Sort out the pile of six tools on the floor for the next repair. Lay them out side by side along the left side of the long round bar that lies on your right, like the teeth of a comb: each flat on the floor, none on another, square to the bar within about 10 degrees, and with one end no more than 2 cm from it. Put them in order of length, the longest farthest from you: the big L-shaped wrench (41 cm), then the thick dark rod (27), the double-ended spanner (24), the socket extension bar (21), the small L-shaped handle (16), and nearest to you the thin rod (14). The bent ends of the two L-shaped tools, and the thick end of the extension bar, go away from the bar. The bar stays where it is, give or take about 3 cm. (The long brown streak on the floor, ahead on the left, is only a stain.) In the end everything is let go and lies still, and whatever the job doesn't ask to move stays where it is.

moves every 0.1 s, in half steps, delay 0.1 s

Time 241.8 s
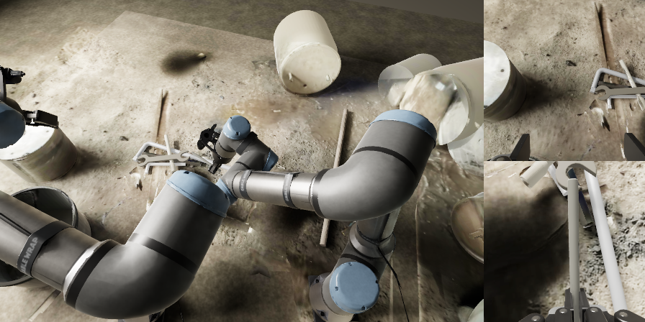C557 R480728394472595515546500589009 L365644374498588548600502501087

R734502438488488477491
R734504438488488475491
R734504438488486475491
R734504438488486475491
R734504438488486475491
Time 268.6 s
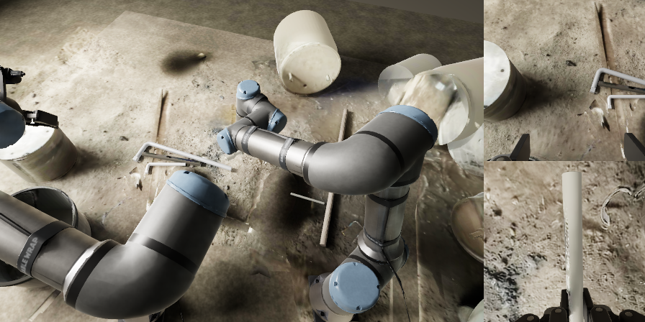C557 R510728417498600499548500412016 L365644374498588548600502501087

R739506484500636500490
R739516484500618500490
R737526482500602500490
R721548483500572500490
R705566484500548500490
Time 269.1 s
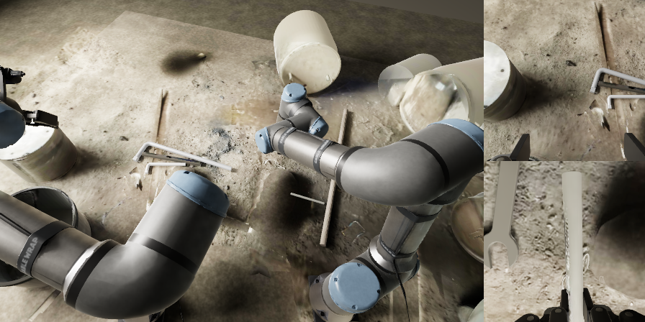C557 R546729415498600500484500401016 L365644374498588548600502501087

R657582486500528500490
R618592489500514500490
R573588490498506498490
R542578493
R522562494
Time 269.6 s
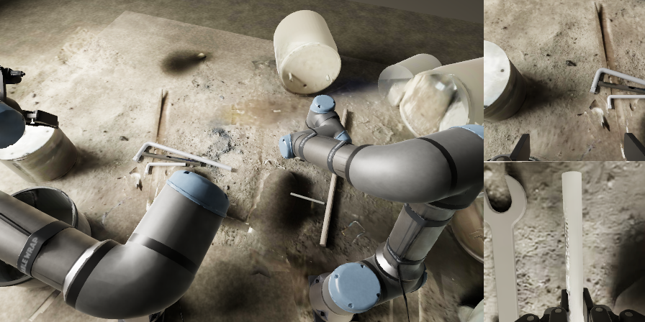C557 R569740414498600501469500405016 L365644374498588548600502501087

R512550497
R506538498
R504528498
R502520498500500500517
R502514498500500500517
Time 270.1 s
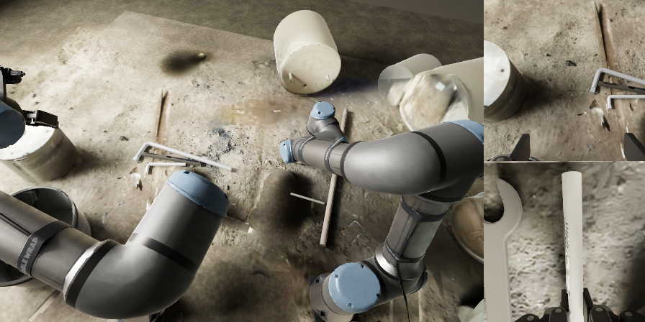C557 R570747414498600501469500405016 L365644374498588548600502501087

R502512498500500500517
R502508498500500500517
R502508498500500500516
R502508496
R502506496
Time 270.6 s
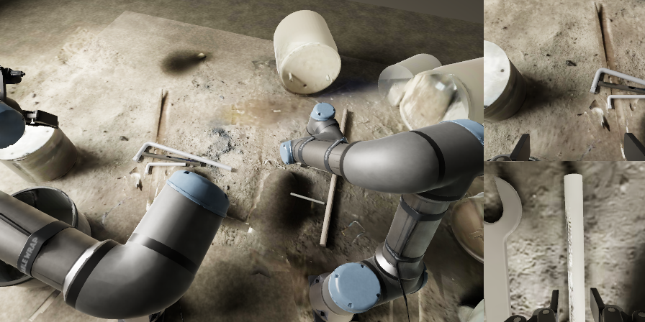C557 R571747414498600501469501405033 L365644374498588548600502501087

R500506496
R500506496
R500506496
R500506496
R500506498
R500506498
R500504498
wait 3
R500474498
R500446498
R470406502
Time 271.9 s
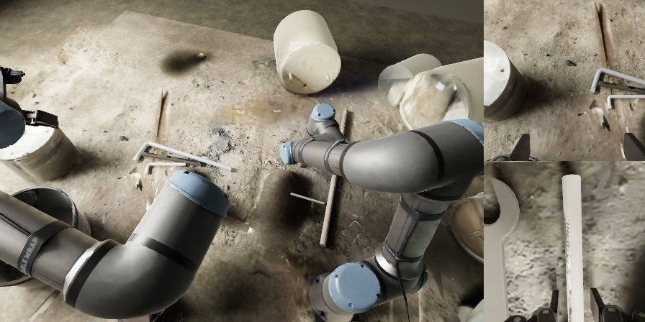C557 R571748413498600501469500405033 L365644374498588548600502501087

R438374509
R387378515
R347392518
R313420520500502500500
R293444522
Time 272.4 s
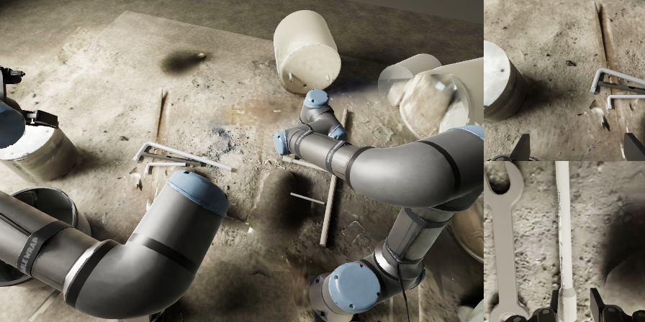C557 R562734414498600501469500405033 L365644374498588548600502501087

R281464523
R275480523
R273490523
R271494523500502498500
R271498523
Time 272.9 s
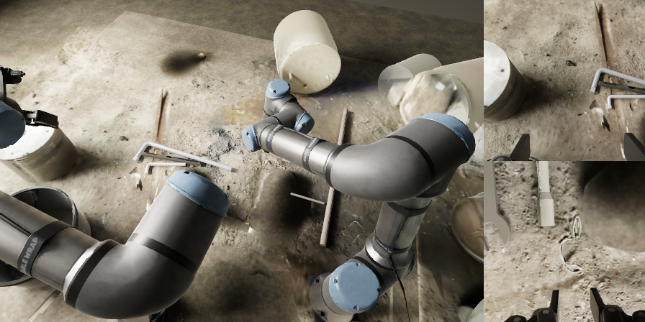C557 R527727418498600501468500405033 L365644374498588548600502501087

R271498523
R271500523
R271500523
R271500523498502498500
R271502523
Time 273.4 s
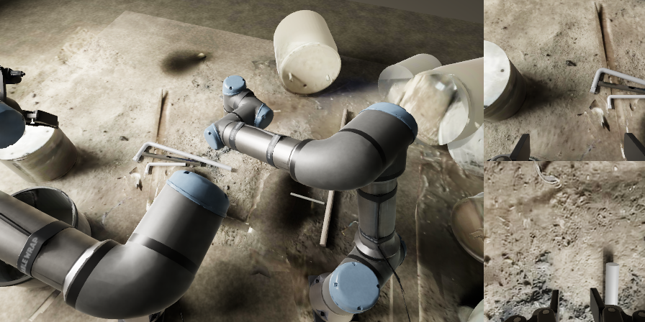C557 R492727422499600500467500406033 L365644374498588548600502501087

R271506521
R271510521
R275522521
R279532521
R305550519
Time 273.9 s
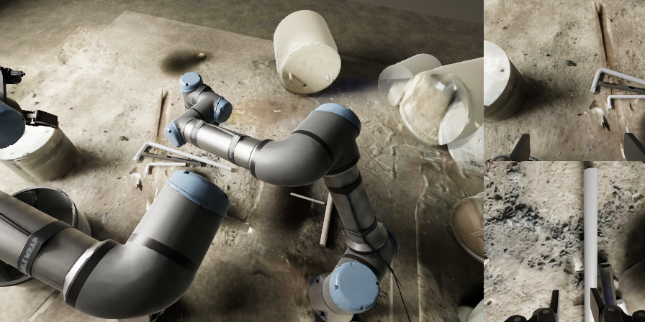C557 R458728426500600500466500406033 L365644374498588548600502501087

R331566515
R378572511
R418574506
R452556504
R474538502
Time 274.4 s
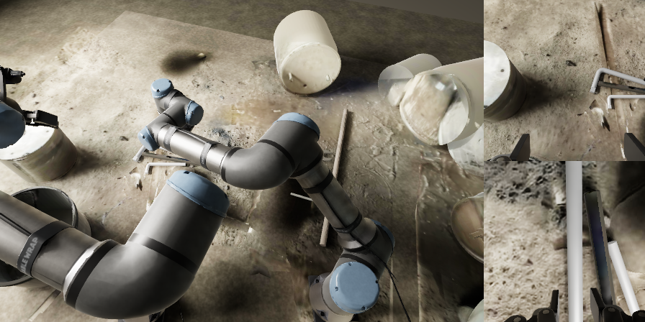C557 R435737428500600500466500406033 L365644374498588548600502501087

R486520501
R494510500
R496506500
hold
hold
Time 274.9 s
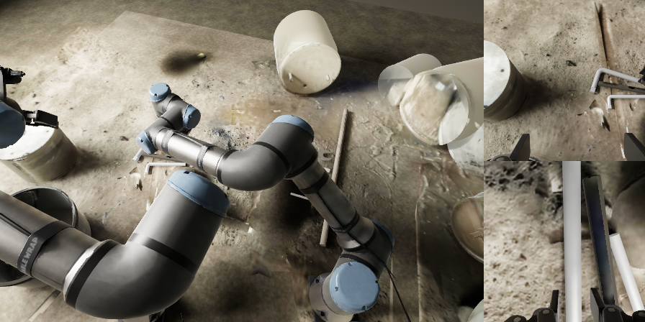C557 R433740428500600500466500406033 L365644374498588548600502501087

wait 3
R502506500
R504516498
R504522498
R506528498
R504528498
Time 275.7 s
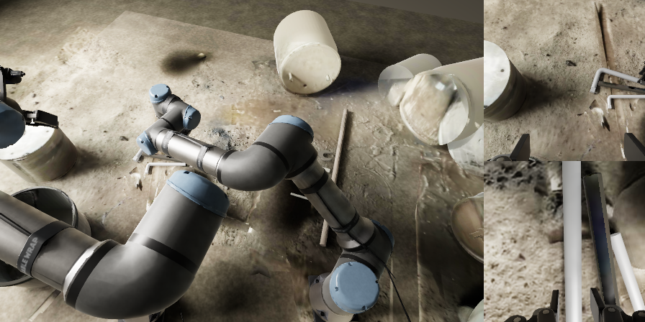C557 R433742428500600500466500406033 L365644374498588548600502501087

R504528498
R504528498
R502528498
R502528500
R502528500
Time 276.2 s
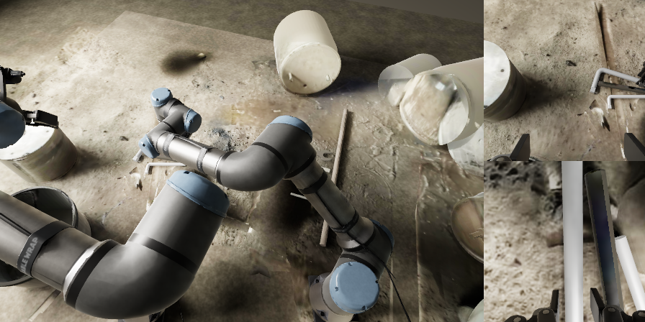C557 R433746428500600500466500406033 L365644374498588548600502501087

R502524500
R502522500
R502516500
R502512500
R502508498500500498467
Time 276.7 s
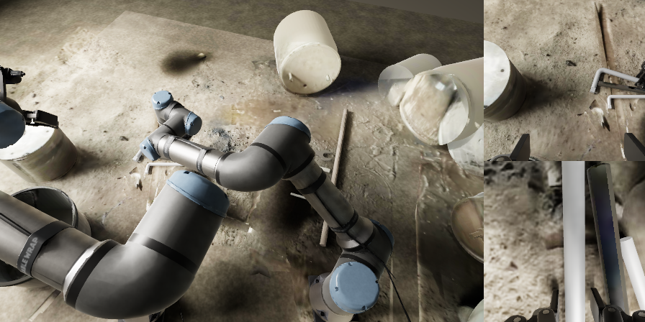C557 R433749428500600500466500406033 L365644374498588548600502501087

R502506498500500498467
R504504498500500498467
hold
R504502498500500498475
R504496498500500498480
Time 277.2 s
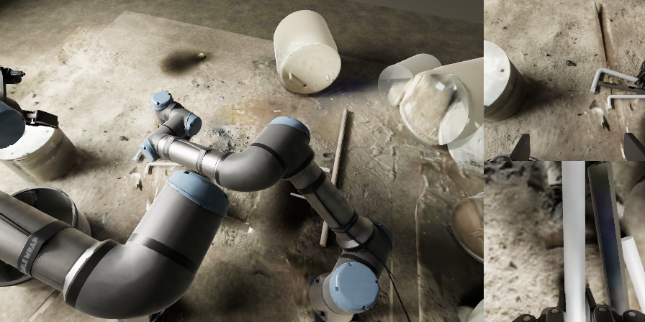C557 R433749428500600500466500406021 L365644374498588548600502501087

R504486498500500498480
R504478498500500498480
R504460498
R502444500
R498438502
R498438502
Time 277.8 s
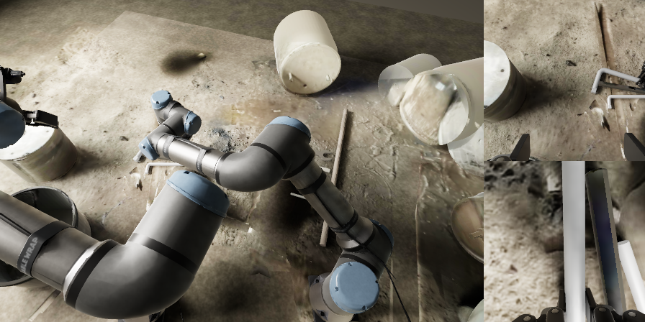C557 R434747427501600499466500406021 L365644374498588548600502501087

R498452502
R498464502
R498474502
R498480502
R498482502
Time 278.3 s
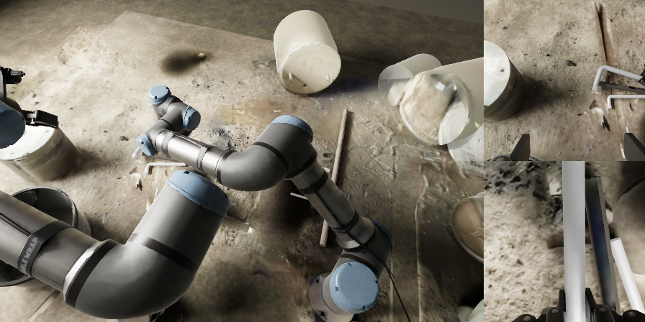C557 R434742427501600499466500406021 L365644374498588548600502501087

R498484502
R498484502
R498486502
R498490502
R498494502
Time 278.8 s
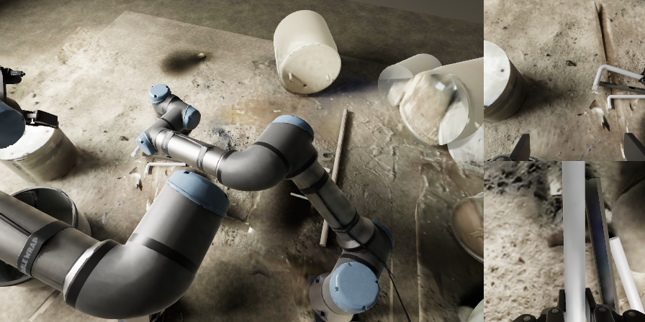C557 R433741428501600500466500406021 L365644374498588548600502501087

hold
hold
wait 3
R510484503
R521462506
R562444525
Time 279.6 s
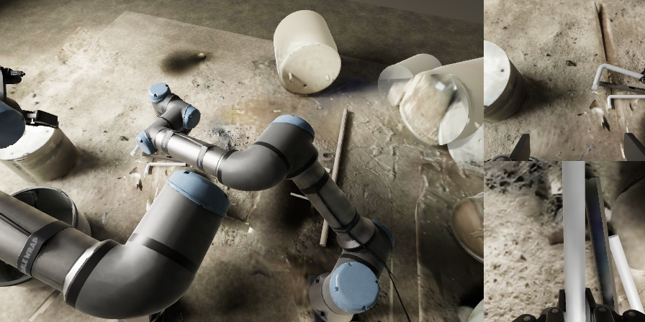C557 R433740428501600500466500406021 L365644374498588548600502501087

R600430543
R643438559
R674450573
R695466580
R705478585
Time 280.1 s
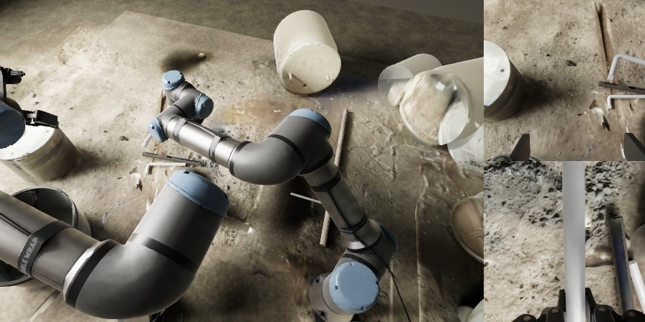C557 R446731433501600500466500406021 L365644374498588548600502501087

R711488588
R713494588
R715498588500498500490
R715500588
R717500588
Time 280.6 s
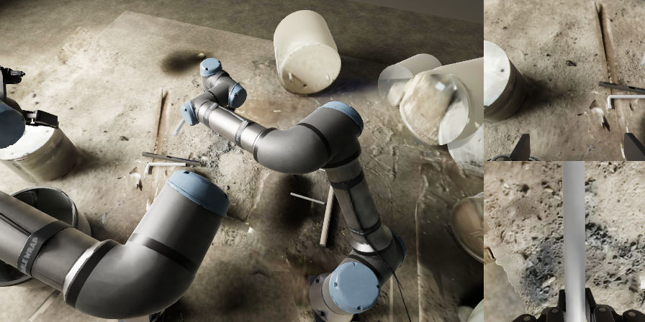C557 R480729448501600500467500406021 L365644374498588548600502501087

R717500590
R717502590
R715502590
R715504588500498500490
R715508590
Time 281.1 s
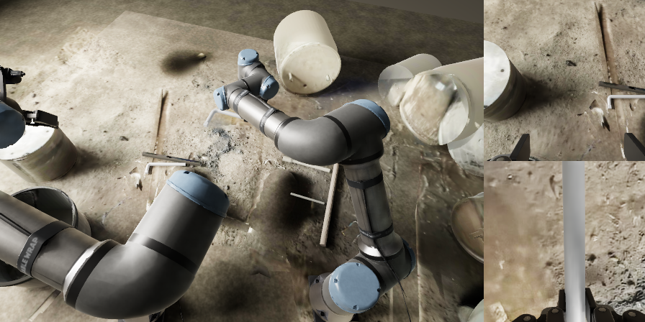C557 R512728462500600500467500406021 L365644374498588548600502501087

R715524588
R713534586
R694556578
R674574569
R632586552
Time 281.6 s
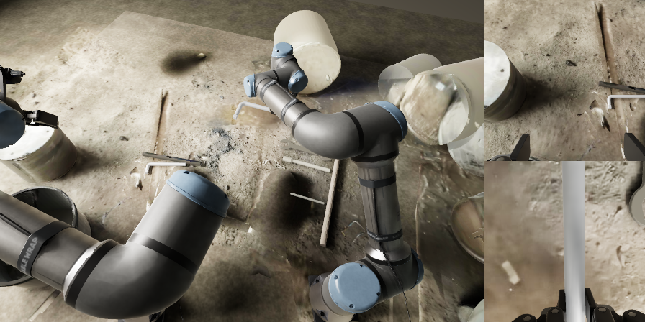C557 R543731475500600500468500405021 L365644374498588548600502501087

R595594537
R558584524
R533574512
R519560507
R510548501
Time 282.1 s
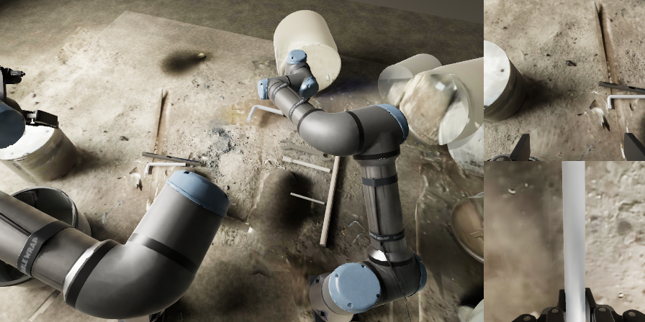C557 R557743481500600500468500405021 L365644374498588548600502501087

R506538500
R504530498
R502522498498500500516
R502518498498500500516
R502514498498500500516
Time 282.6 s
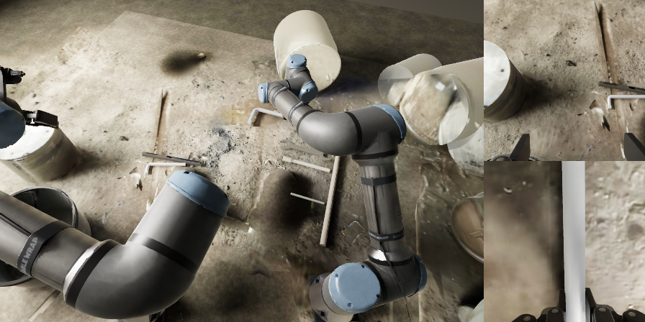C557 R558747481500600500468500405021 L365644374498588548600502501087

R502510498500500500516
R502508498500500500516
R502510498
R504510496
R504508496
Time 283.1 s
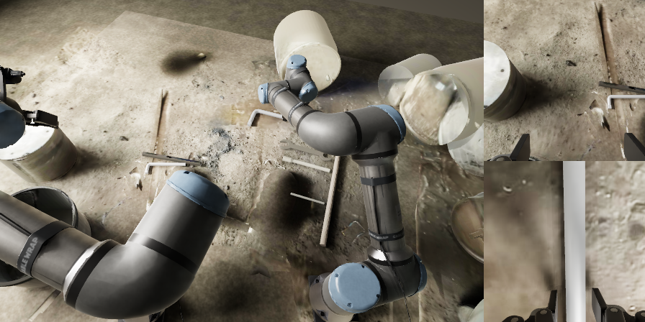C557 R558748481500600500468500405037 L365644374498588548600502501087

R504508496
R502508496
R502506496
R502506496
R502506498
R502504498
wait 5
R500472500
R500442500
R467402484
R436366473
R386370450500496502490
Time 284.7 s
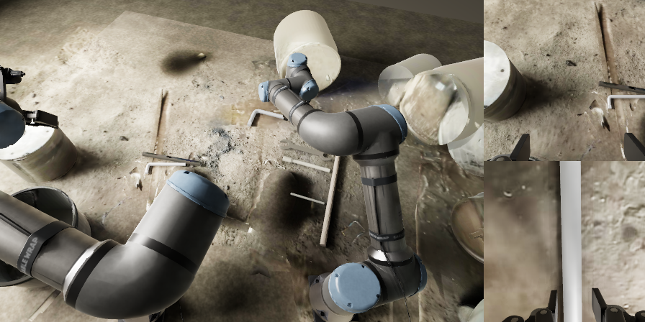C557 R557744480500600499468499405037 L365644374498588548600502501087

R346386431500494500490
R319416415500492500490
R300442405498490500490
R292462401498488500495
R288476398498486500500
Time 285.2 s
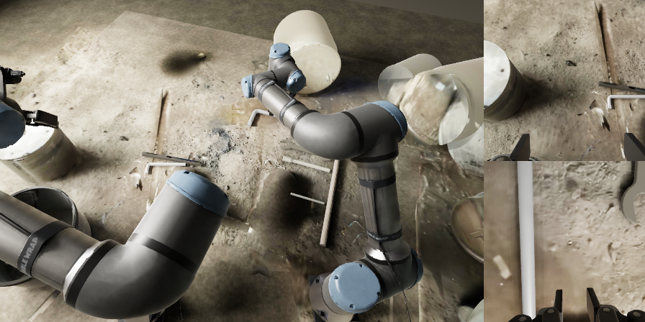C557 R535729470501600499471499404027 L365644374498588548600502501087

R286484398498484500500
R284490396498484500500
R284492396498482500500
R284492396498482502500
R284492396498482500500
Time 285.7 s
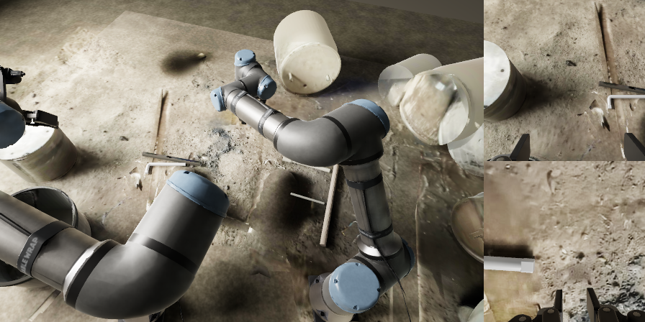C557 R503728455501600497479498402027 L365644374498588548600502501087

R284492396498484500500
R284492396498484500500
R284498396498484500500
R284498396498484500500
R282498396498484500500
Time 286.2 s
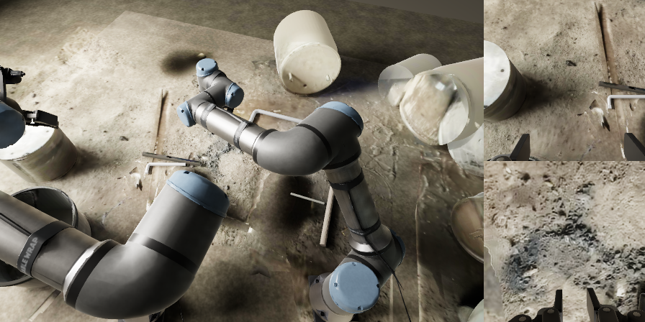C557 R471727440501600496487497401027 L365644374498588548600502501087

R282502396498484500500
R282504396498484500500
R286516396498486500500
R288526396498488500500
R313544408498490500500
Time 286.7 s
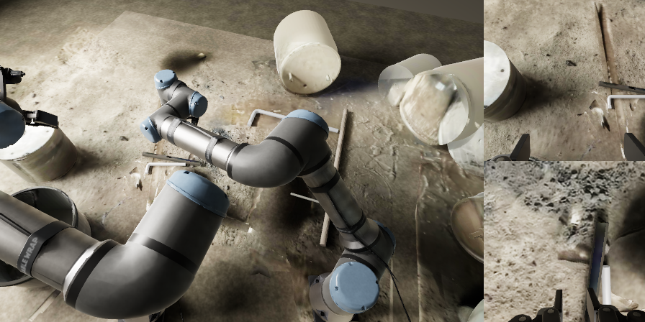C557 R438728425501600495495496400027 L365644374498588548600502501087

R335562418498492500500
R379568439
R416572456
R450554474
R471534484
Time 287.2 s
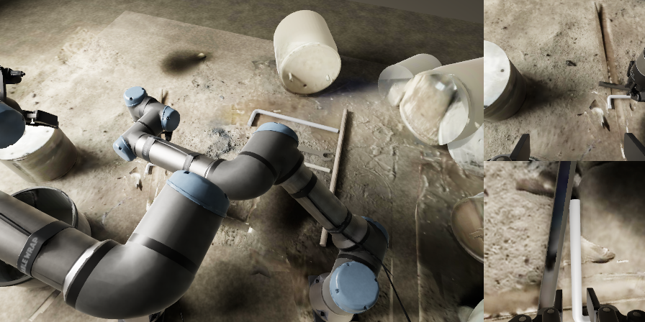C557 R417736414502600495499495400027 L365644374498588548600502501087

R483518491
R490508495
R494502496
R494500498
R496498498
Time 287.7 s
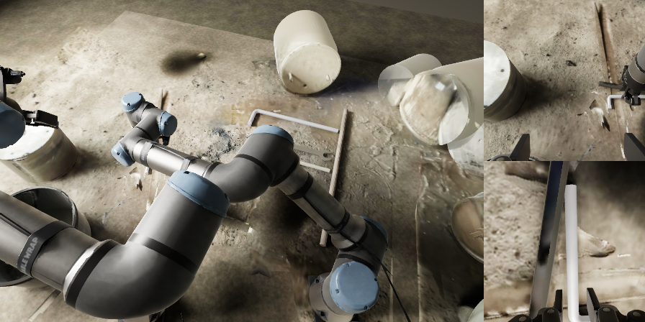C557 R414740413502600495500495400027 L365644374498588548600502501087

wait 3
R498506498504500502500
R500516496508500501500
R500522496510500503500
R500520498510500503500
R500520498508500503500
R500520500506500502500
R500520500
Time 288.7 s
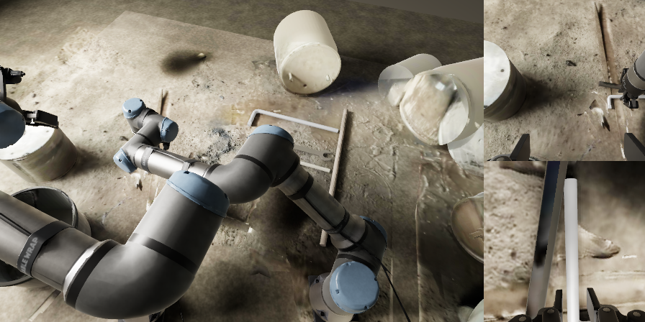C557 R414744412501600499500499400027 L365644374498588548600502501087

R500520500
R500520500
R500524500
R502524500
R502522500
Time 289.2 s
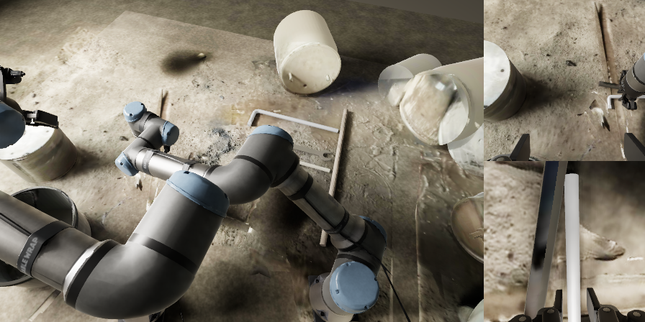C557 R413747412500600500500500400027 L365644374498588548600502501087

R502516500
R502512500
R502508500500500500473
R502506500500498500473
R502504500500498500473
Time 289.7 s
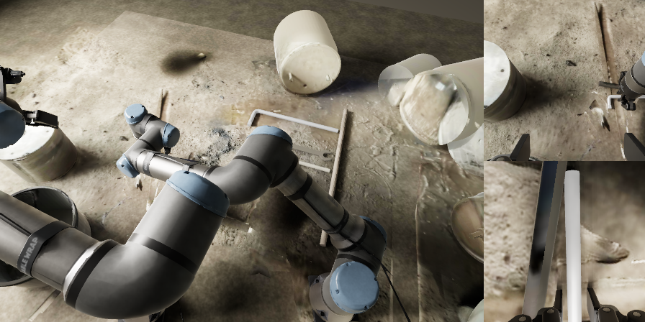C557 R413749412500600500500500400027 L365644374498588548600502501087

R500500500500500500490
hold
R500492498500500500505
R502490498500500500505
R502488498500500500505
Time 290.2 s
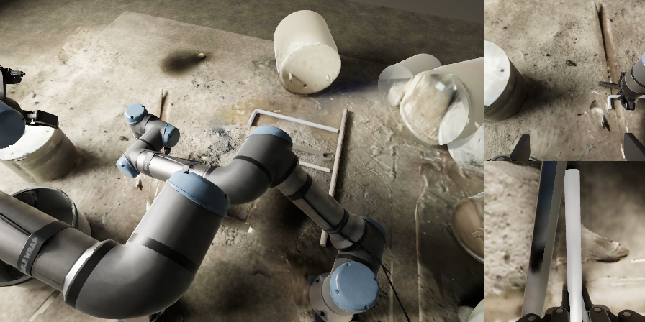C557 R413749412500600500500500400014 L365644374498588548600502501087

R502488498500500500505
R502488498500500500505
R500488498
R500490498
R500492498
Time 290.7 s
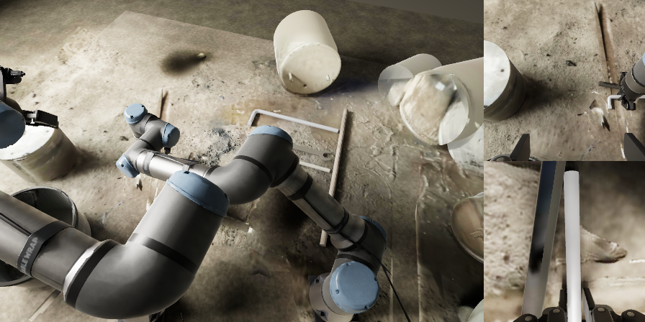C557 R413749412500600500500500400019 L365644374498588548600502501087

R500494500
hold
hold
hold
hold
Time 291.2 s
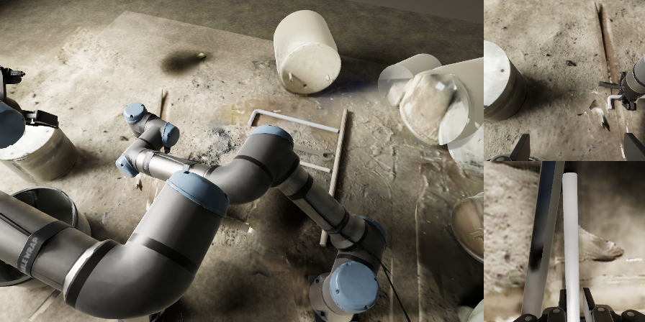C557 R413747412500600500500500400019 L365644374498588548600502501087

hold
R500506502
R500510502
R500512502
R502514502
R502516502
R504514502
R504512502
R504510502
R502510502
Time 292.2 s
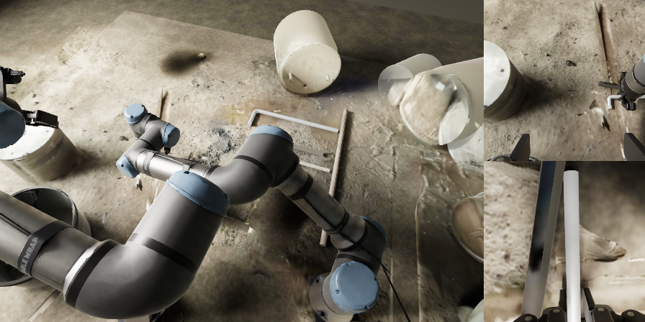C557 R413748412500600500500500400019 L365644374498588548600502501087

R502508502
R502508500
R502506500
R502504500
R502504500
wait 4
R500502500500500500481
R500502500500500500481
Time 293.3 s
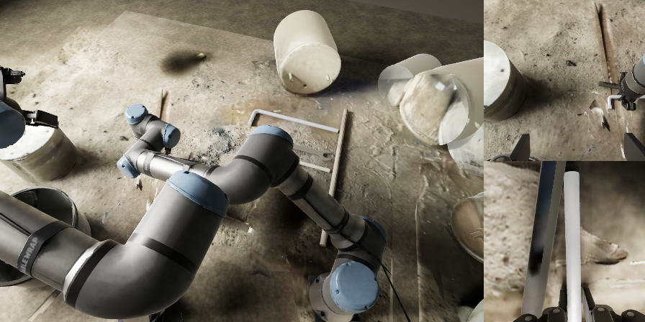C557 R414749412500600500500500400019 L365644374498588548600502501087

R500502500500500500481
hold
R500502500500500500486
R502496498500500500486
R502496498500500500486
R502496498
R502496498
R502496498
R502496500
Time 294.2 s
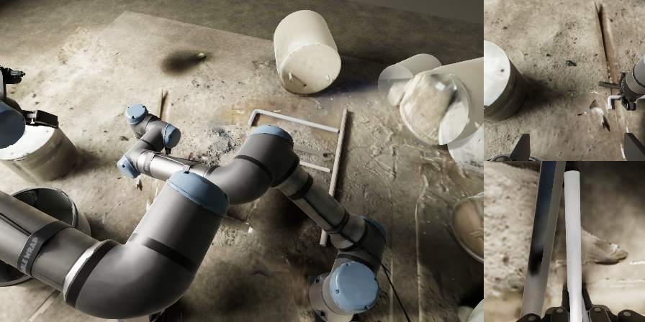C557 R414749412500600500500500400014 L365644374498588548600502501087

R500496500
R500494500
R500486500
R500478500
R500460500
R498444500
R498438500
R498440500
R498454500
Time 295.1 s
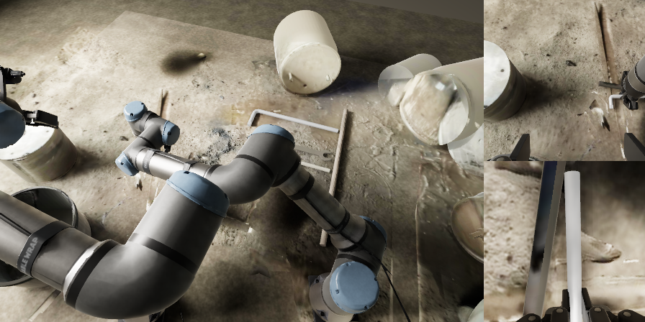C557 R414745412500600500500500400014 L365644374498588548600502501087

R496466500
R496476502
R496482502
R496484502
R498486500
